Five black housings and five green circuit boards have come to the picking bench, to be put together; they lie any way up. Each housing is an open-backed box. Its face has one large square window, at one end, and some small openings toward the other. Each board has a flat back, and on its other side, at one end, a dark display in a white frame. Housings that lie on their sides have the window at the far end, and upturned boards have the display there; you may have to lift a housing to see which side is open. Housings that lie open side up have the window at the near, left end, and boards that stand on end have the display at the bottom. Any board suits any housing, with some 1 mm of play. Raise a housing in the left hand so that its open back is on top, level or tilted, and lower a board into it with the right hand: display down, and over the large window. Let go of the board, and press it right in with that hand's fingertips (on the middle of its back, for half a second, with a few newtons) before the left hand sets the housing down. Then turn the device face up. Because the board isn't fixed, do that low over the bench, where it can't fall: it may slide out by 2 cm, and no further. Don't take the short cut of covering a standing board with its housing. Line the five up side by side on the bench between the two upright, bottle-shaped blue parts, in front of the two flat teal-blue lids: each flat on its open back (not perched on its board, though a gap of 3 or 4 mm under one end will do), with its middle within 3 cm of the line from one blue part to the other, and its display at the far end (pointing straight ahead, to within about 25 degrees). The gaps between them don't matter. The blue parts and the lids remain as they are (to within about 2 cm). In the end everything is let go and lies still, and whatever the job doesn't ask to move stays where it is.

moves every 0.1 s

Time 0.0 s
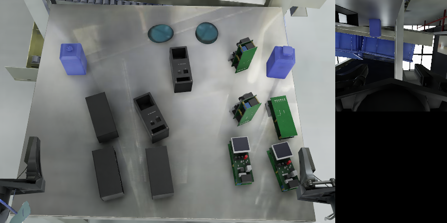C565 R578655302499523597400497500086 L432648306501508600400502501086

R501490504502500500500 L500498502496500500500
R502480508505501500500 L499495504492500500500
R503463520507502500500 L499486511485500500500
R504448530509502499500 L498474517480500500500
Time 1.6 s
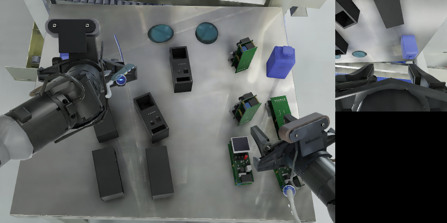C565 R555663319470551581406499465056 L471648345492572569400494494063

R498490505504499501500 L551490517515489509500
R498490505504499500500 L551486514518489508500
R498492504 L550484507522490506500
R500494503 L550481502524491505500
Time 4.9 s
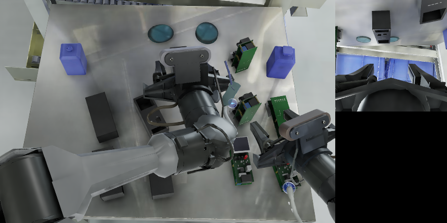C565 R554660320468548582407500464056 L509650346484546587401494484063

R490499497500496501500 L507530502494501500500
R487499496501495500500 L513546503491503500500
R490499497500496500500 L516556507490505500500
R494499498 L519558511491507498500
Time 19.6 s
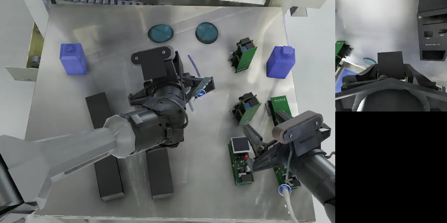C565 R550660319464548580409500459056 L506664343512572568405528487041

L518475451480499446490
L524468451482498443490
L529458453485498441490
L530451456487497439490
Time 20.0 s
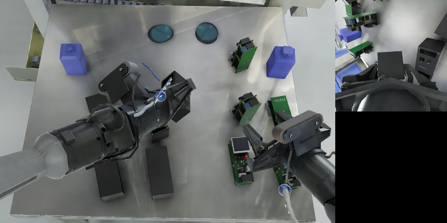C565 R550660319464548580409500459056 L507656328546569556433568471041

L525443462490494438490
L519438467492492437490
L508436475493488437490
L498435480494485437490
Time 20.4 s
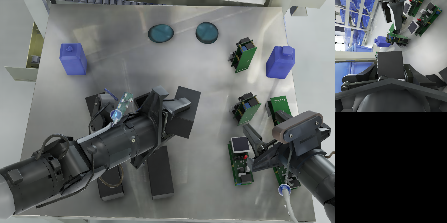C565 R550660319464548580409500459056 L509645316570547553475586456041

L481441485495481440490
L467448489494478442490
L449465494493474447490
L437480499492472452490
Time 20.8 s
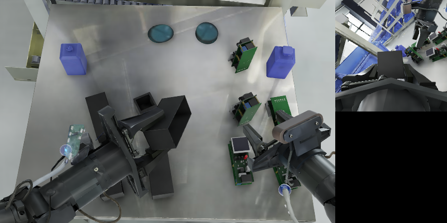C565 R550660319464548580409500459056 L500636306575514564534575444041

L439496501493475464490
L445506500494479475490
L463500504499485484490
L476493509503488490490
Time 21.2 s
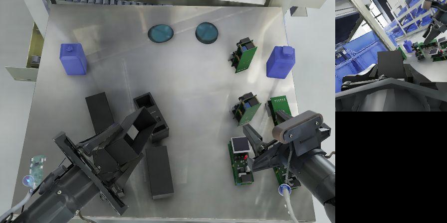C565 R550660319464548580409500459056 L487640303567507574557557442041

L486486511506490493490
L490485510507492495490
L491485510508492496490
L491486511508492496490
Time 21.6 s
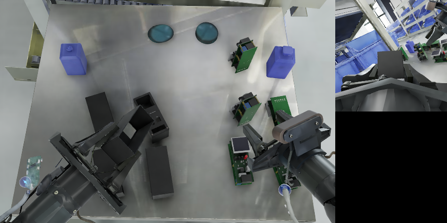C565 R550660319464548580409500459056 L486639303566505575560556443041

L492487510507493497490
L493488508506494497490
L494489506505495497490
L495490505505496497490
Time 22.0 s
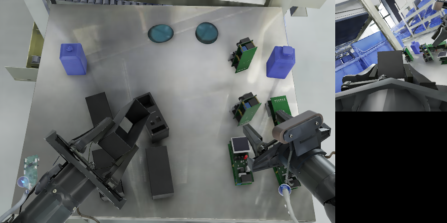C565 R550660319464548580409500459056 L484638305563501578564556447041

L497492503504497498490
L498495501
L500498500
hold
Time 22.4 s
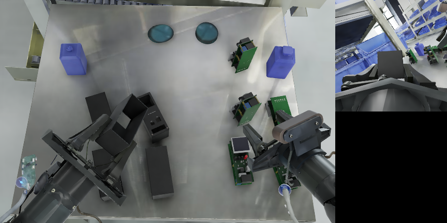C565 R550660319464548580409500459056 L484636306561498579566557450041

hold
hold
hold
R498500504502500501500
R496501508503500502500
